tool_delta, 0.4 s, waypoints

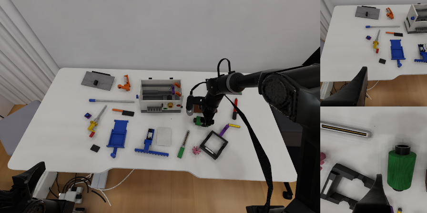R 198 620 342, 1 100 -1, 19 1 98, 67. L -304 344 73, 3 65 76, 100 2 -5, 100. Camera 684, 0 84 54, 100 0 0

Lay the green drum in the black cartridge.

R501503540500501501499
